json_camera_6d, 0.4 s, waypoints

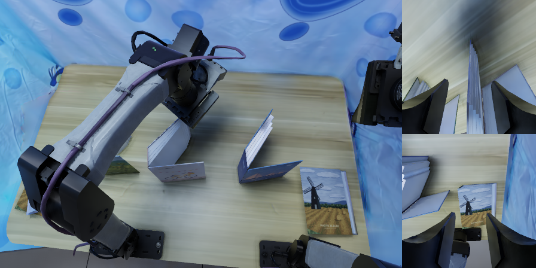R 314 -33 446, 9 -11 99, 99 8 -8, 42. L -39 -46 634, 22 18 96, 73 63 -28, 59. Camera 723, -4 -37 -93
{"right": {"position": [0.314, -0.033, 0.446], "rotation": [0.065, -0.991, -0.115, 0.994, 0.075, -0.085], "gripper": 0.042}, "left": {"position": [-0.039, -0.046, 0.634], "rotation": [0.654, -0.756, -0.003, 0.725, 0.628, -0.282], "gripper": 0.059}}

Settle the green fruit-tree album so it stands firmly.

{"right": {"position": [0.314, -0.033, 0.446], "rotation": [0.065, -0.991, -0.114, 0.994, 0.075, -0.085], "gripper": 0.042}, "left": {"position": [-0.033, -0.055, 0.632], "rotation": [0.653, -0.757, -0.020, 0.726, 0.633, -0.269], "gripper": 0.060}}
